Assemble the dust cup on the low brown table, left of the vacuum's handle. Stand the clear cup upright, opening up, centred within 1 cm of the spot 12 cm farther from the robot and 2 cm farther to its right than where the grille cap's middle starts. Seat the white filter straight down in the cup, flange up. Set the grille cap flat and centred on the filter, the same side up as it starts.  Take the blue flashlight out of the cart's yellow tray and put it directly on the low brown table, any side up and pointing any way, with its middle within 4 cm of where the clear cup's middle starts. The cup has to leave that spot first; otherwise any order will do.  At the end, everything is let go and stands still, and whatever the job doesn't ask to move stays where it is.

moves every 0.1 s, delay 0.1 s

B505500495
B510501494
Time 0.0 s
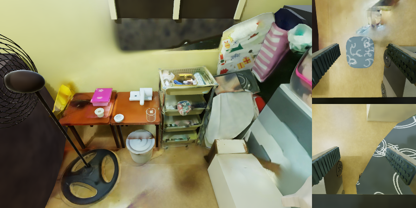C542 R611717250503598522600497501076e618619172 L392731225499598522600501504077e388615156 E500542

B515501492
B518502491
B520502491
B520503491
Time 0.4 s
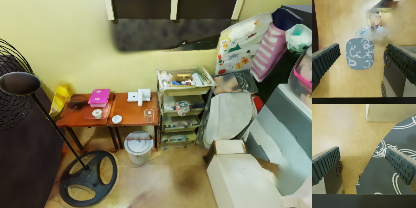C542 R611717250503598522600497501076e618619172 L392731226499598522600501503077e388615156 E500542

B520503491
B520503491
B520503490
B520503490
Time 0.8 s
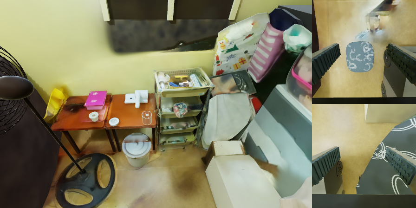C541 R613715251503598522600497501076e620617173 L394729226499598522600501504077e390613156 E500542

B520503490
B519503490
B519503491
B519503491
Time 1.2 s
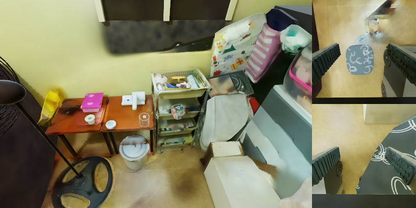C542 R611715248503598522600497501076e618617170 L392728224499598522600501503077e388613154 E500542

B520503491
B520503490
B520503490
B520503490
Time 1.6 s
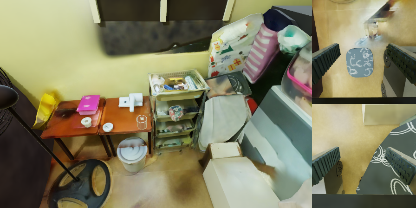C542 R608719249503598522600497501076e615622171 L389733224499598522600501503077e385618154 E500542

B520503490
B520503491
B520503490
B520503490
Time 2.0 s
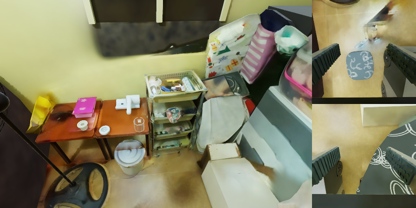C542 R612715251503598522600497501076e619617172 L392729225499598522600501504077e389614155 E500542

B519503491
B519503491
B519503490
B520503490
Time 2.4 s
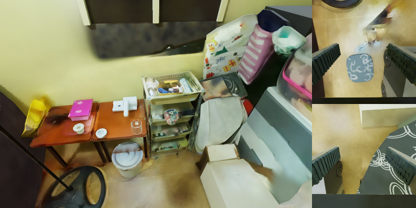C542 R613713252503598522600497501076e620615174 L394727228499598522600501503077e390612158 E500542

B520503490
B520503491
B520503491
B520503491
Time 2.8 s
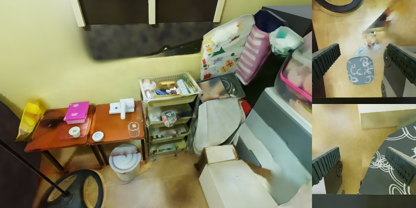C543 R612719244503598522600497500076e619621166 L393733221499598522600501503077e389617151 E500542

B520503490
B519503490
B519502490
B519502490
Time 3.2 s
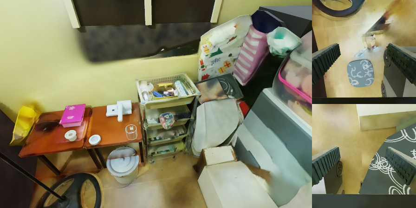C542 R610714251503598522600497501076e617616173 L391728228499598522600501503077e387613158 E500542

B520502491
B520502491
B520502490
B520501490
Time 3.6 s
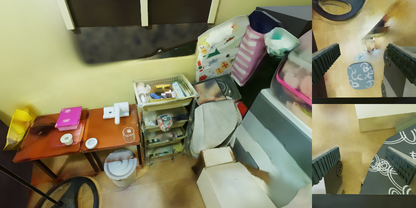C542 R611716251503598522600497501076e618618173 L392730227499598522600501503077e388614157 E500542

B520501490
B520501491
B520501491
B520501490
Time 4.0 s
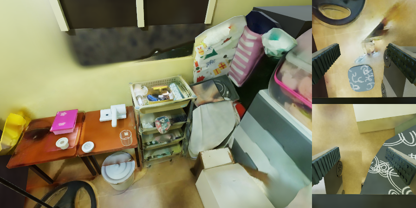C542 R616714247503598522600497501076e623616168 L397728222499598522600501503077e393612152 E500542

B520501490
B520500490
B520500490
B520500491
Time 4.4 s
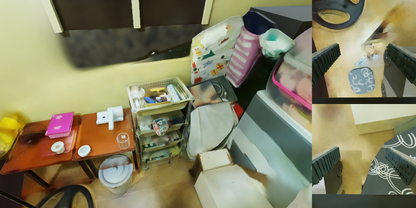C542 R611715250503598522600497501076e618617172 L392729226499598522600501503077e388614156 E500542

B520501491
B520501491
B520501491
B520501490
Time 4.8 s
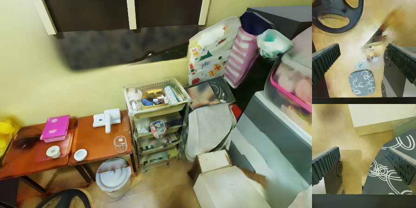C542 R611714251503598522600497501076e618616172 L391728226499598522600501503077e388612156 E500542

B520500490
B520500490
B520500490
B520501491
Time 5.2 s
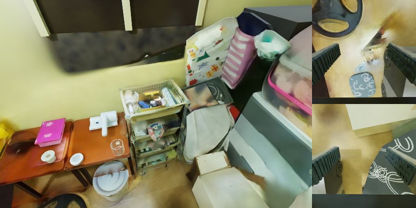C542 R612720252503598522600497500076e618622174 L393734229499598522600501503077e388618159 E500542

B520501491
B520501491
B520501490
B520501490
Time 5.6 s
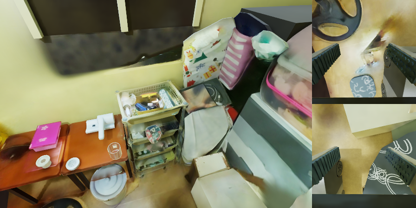C542 R608717249503598522600497501076e615619171 L389731226499598522600501503077e385616156 E500542

B520501490
B520500491
B520500491
B520500491
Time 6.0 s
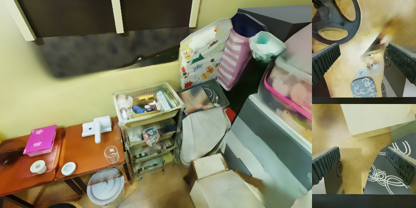C542 R612717250503598522600497501076e618619172 L392731226499598522600501503077e388615156 E500542

B520501490
B520501490
B520501490
B521501490
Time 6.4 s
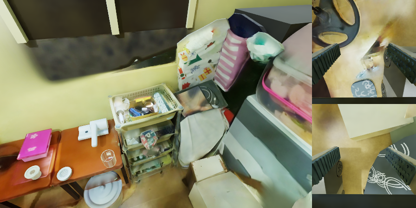C542 R614715247503598522600497500076e621617169 L395729223499598522600501503077e391613153 E500542

B521501491
B521501491
B520501491
B520500490
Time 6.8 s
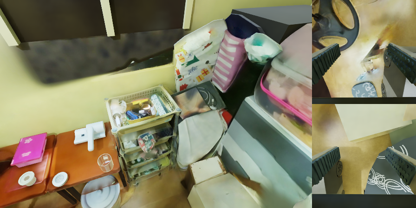C543 R610716248503598522600497500076e616618170 L390730225499598522600501503077e386614155 E500542

B520500490
B520500490
B520501490
B520501491
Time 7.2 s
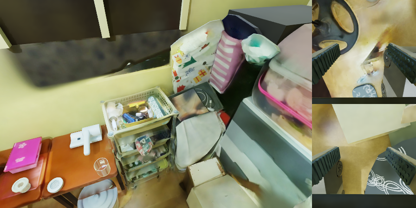C543 R607715246503598522600497499076e613617168 L387729225499598522600501502077e382613155 E500542

B520501491
B520501491
B520501490
B520501490
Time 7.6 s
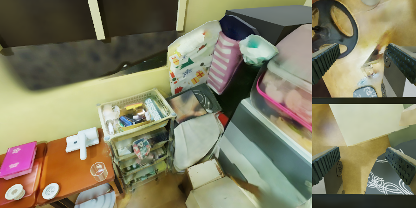C542 R616718254503598522600497502076e623620176 L397732229499598522600501504077e393616159 E500542

B520501490
B520501490
B521501491
B521501491
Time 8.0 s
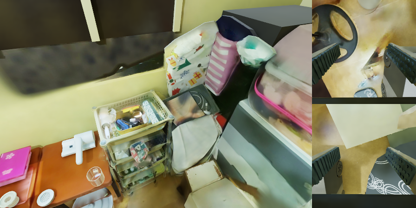C542 R611712253503598522600497501076e618614174 L392726227499598522600501504077e388610157 E500542

B521500491
B520500490
B520500490
B520501490
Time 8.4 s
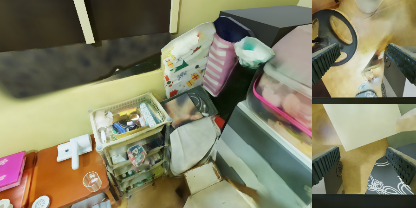C541 R610714252503598522600497500076e616616174 L390727231499598522600501502077e386612161 E500542

B520501490
B520501491
B520501491
B520501490
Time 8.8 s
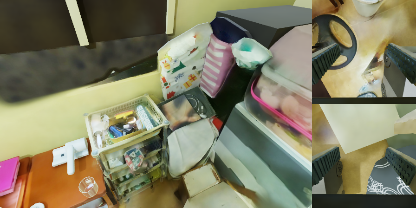C542 R609714255503598522600497501076e616616177 L390728230499598522600501504077e386613160 E500542

B520501490
B521501490
B521501490
B521501491
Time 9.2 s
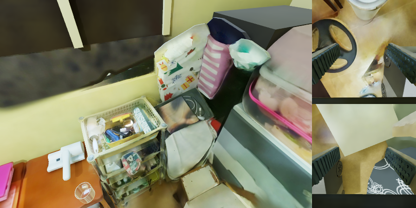C542 R610716251503598522600497501076e618618173 L391730226499598522600501504077e388614156 E500542

B520501491
B520501490
B520501490
B520501490
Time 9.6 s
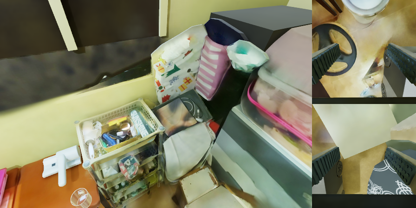C542 R612715251503598522600497500076e618617173 L392729228499598522600501503077e388613158 E500542

B520501490
B520501491
B520501491
B520501490
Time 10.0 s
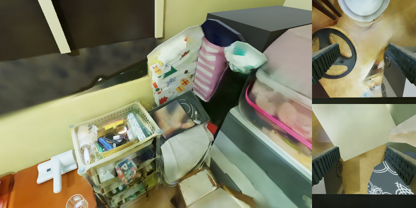C542 R610717248503598522600497499076e615619170 L390731228499598522600501501077e385615159 E500542

B521501490
B521501490
B521501491
B520501491
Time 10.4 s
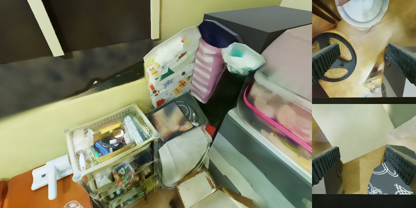C541 R611712251503598522600497500076e617614173 L392726228499598522600501503077e387610158 E500542

B520501491
B520501490
B520501490
B520501490
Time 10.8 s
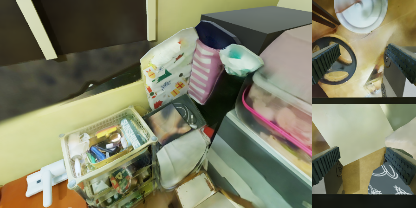C542 R610717250503598522600497500076e616619171 L391731227499598522600501503077e386615157 E500542

B515500493
B511500496
B506500498
hold
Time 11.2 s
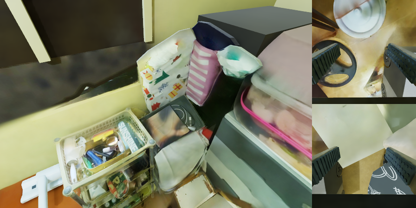C541 R610717253503598522600497501076e616619175 L390730229499598522600501503077e386615159 E500542

hold
hold
hold
E671657
E671657
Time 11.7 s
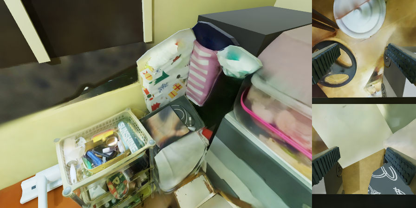C542 R612716248503598522600497500076e618618169 L392730225499598522600501503077e388614155 E504546

E627613
E558544
E513507
hold
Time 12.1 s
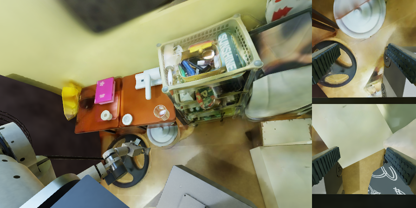C561 R603710195512598518589497455076e573612123 L396724273509598520591501458077e361608213 E534574

hold
L504481505498493500492
L507463510496485500492
L511460514496483499488
L514461518497483499492
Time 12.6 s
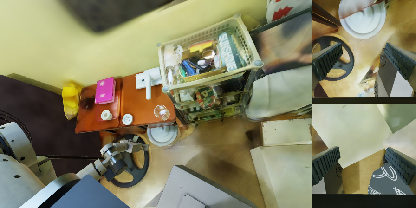C561 R603710195512598518589497455076e573612122 L398713276506598517596499471069e365609212 E534574

L517463522497483500489
L519466524496484500492
L521468527497484499489
L521470529497483499493
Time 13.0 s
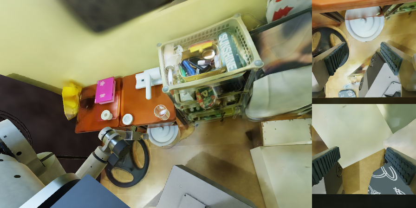C561 R603710195512598518589497455076e573612122 L405696287501599511600499500055e380615219 E534574

L522471530497483499489
L523472531497483499492
L523473531496483500489
L524474532497484500493
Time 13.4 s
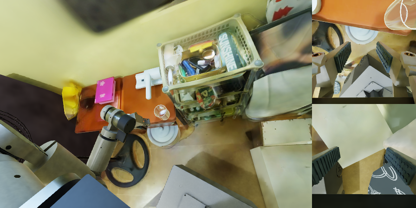C561 R603710195512598518589497455076e573612122 L414684299499600504596500527043e396618235 E534574

L524474532497484499489e526499547
L523474531496483499492e522495549
L512485520499491500495
L504496506
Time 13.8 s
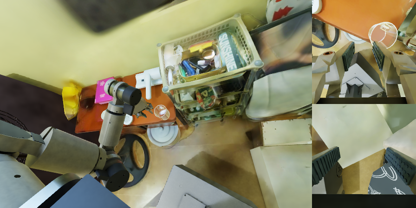C561 R603710195513598518589497455076e573612122 L421675310499600500589501545033e406618251 E534574

hold
hold
hold
L502505502
L504511504
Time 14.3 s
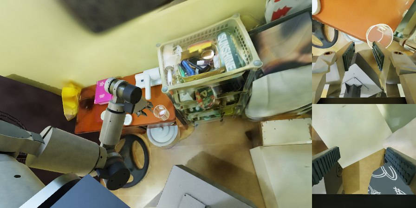C561 R603710195512598518589497455076e573612122 L422675311499600500589501546032e406618252 E534574

L503509503
L503509503e489502505
L503512503e487503506
L500510502
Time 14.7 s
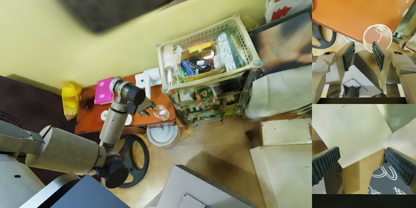C561 R603710195512598518589497455076e573612122 L424681312500600500589500546032e404618254 E534574

L501510501
L501513501
L500510501
L500510501e490502504
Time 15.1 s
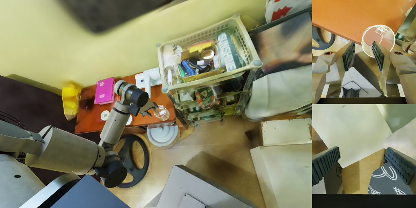C561 R603710195512598518589497455076e573612122 L424685313499600500589500546032e402618254 E534574

L500513501e488502504
L499510500
L500510499500500500492
L500513500500500500492
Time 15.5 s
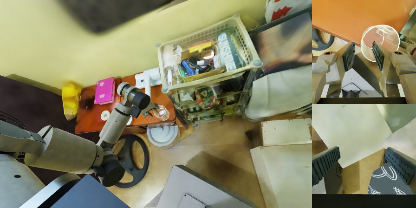C561 R603710195512598518589497455076e573612122 L425690313500600500589500546031e399619255 E534574

L499513500500500500494
L499513500
L499512499
L499506500500500501475e494501503
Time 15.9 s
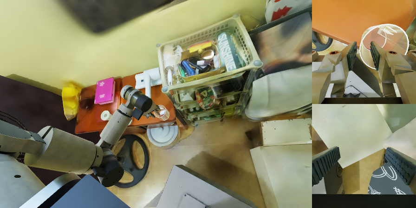C561 R603710195513598518589497455076e573612122 L425696313500600500589500546025e398619254 E534574

L499501500500500500475e495500504
L499499500500500500486
L500500500500500500493
L501500501500500500493
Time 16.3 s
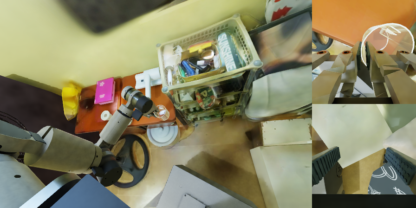C561 R603710195513598518589497455076e573612122 L424696313499600500589500546007e397619255 E534574

L500500500500500500493
L496495501
L492490501
L479482504500501500493
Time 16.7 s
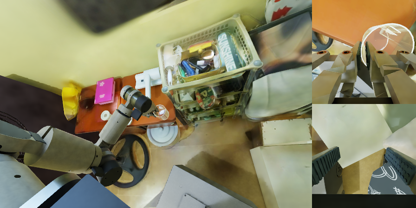C561 R603710195513598518589497455076e573612122 L423695313500600500589500546007e396619255 E534574

L466474507
L462473508500502500493
L462474508
L461474508501502500493
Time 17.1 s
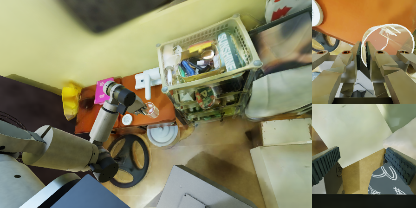C561 R603710195512598518589497455076e573612122 L407683315500600499590501544007e388619257 E534574

L461474508
L478486505e495499505
L496497502e505500501
hold
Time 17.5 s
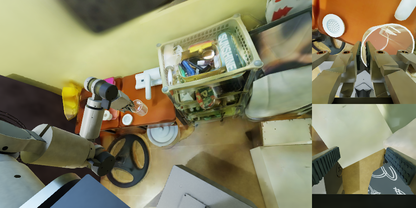C561 R603710195512598518589497455076e573612122 L397676317500600500591500542008e384619259 E534574

hold
hold
L498503504499502501493e497499504
L491510511499504501493e490498510
L482517520499505501493e482496515
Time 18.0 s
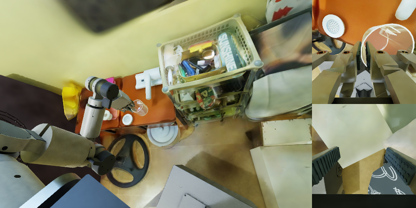C561 R603710195513598518589497455076e573612122 L397678319499600500592501540008e382618260 E534574

L472523527499505502493e476493521
L463524531499504501493e472490524
L456522532e470487526
L454518533501499500493e471485525
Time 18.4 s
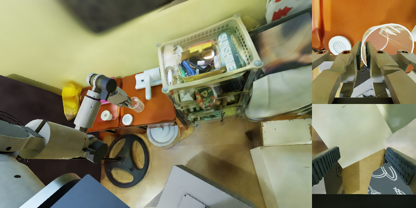C561 R603710195513598518589497455076e573612122 L381689332498600498594502534008e371614270 E534574

L455512529501497500493e475485521
L463507522501496499493e481487517
L477502514e488492510
L491500505e496497503
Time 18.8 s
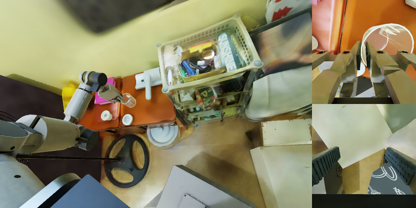C561 R603710195513598518589497455076e573612122 L367693341500600500593500538008e363609277 E534574

L498500502
hold
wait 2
L500505500
L500510500
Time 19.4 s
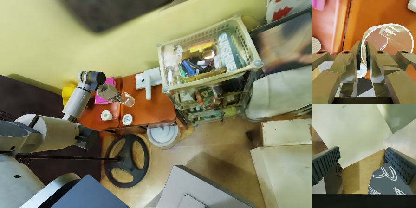C561 R603710195513598518589497455076e573612122 L365694342500600500593500538008e362609278 E534574

L501507500
L501504500
L500502500500500500522
L500500500500500500522
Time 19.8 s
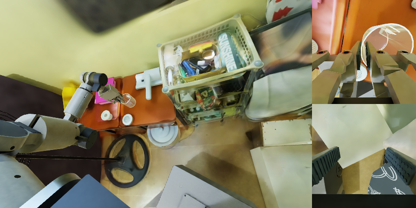C561 R603710195513598518589497455076e573612122 L365696342500600500593501538009e362609278 E534574

L500500500500500500518
hold
hold
hold
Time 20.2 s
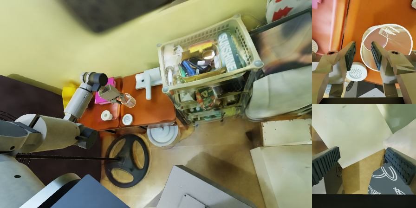C561 R603710195513598518589497455076e573612122 L365696342500600500593501538028e362609278 E534574

hold
L500494500
L500488500
L500479500
L500470500
L491474497501500500540
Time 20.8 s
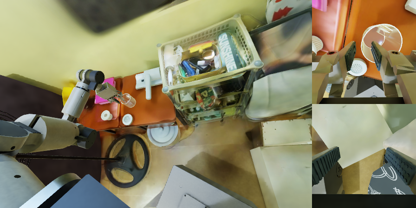C561 R603710195513598518589497455076e573612122 L366687341500600499593501538028e361608277 E534574

L482481492501500500540
L488490494500500500536
L497498499500500500518
L500500500500500500506
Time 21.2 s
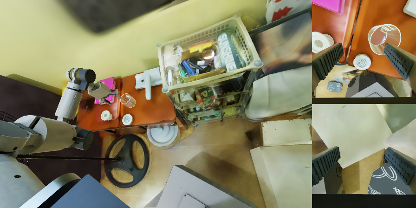C561 R603710195513598518589497455076e573612122 L361682339500600500593500538074e358608275 E534574

hold
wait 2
L495501501e501500500
L483502504501499501500e504502499
L469505504503499501500e507503496
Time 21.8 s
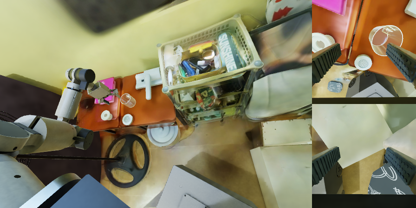C561 R603710195513598518589497455076e573612122 L359682340499600500593501538075e358608275 E534574

L459509499503499501500e510505494
L455514489e512505495
L458519480e514505495
L465521472499499500500e515505495
